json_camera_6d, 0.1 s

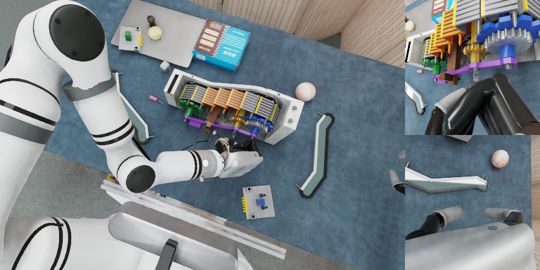R 447 69 535, -24 -32 92, 31 -92 -25, 31, tips 3 97 123, -7 125 146, -14 81 85, -30 80 74, -46 82 66. L 74 21 624, -14 -41 90, 85 42 32, 16, tips 7 99 117, 27 114 142, 22 86 74, 40 82 70, 57 84 62. Camera 751, 1 -25 -97
{"right": {"position": [0.447, 0.069, 0.535], "rotation": [-0.922, -0.224, -0.316, 0.308, -0.919, -0.246], "gripper": 0.031, "thumb": [0.003, 0.097, 0.123], "index": [-0.007, 0.125, 0.146], "middle": [-0.014, 0.081, 0.085], "ring": [-0.030, 0.080, 0.074], "little": [-0.046, 0.082, 0.066]}, "left": {"position": [0.074, 0.021, 0.624], "rotation": [0.508, -0.810, -0.294, 0.850, 0.416, 0.322], "gripper": 0.016, "thumb": [0.007, 0.099, 0.117], "index": [0.027, 0.114, 0.142], "middle": [0.022, 0.086, 0.074], "ring": [0.040, 0.082, 0.070], "little": [0.057, 0.084, 0.062]}}

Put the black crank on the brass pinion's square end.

{"right": {"position": [0.447, 0.069, 0.535], "rotation": [-0.922, -0.223, -0.316, 0.307, -0.919, -0.247], "gripper": 0.034, "thumb": [0.003, 0.097, 0.123], "index": [-0.008, 0.125, 0.146], "middle": [-0.014, 0.081, 0.085], "ring": [-0.030, 0.080, 0.074], "little": [-0.046, 0.082, 0.067]}, "left": {"position": [0.077, 0.025, 0.631], "rotation": [0.521, -0.804, -0.285, 0.841, 0.427, 0.332], "gripper": 0.000, "thumb": [0.007, 0.099, 0.118], "index": [0.027, 0.114, 0.142], "middle": [0.022, 0.086, 0.074], "ring": [0.040, 0.082, 0.070], "little": [0.057, 0.084, 0.062]}}
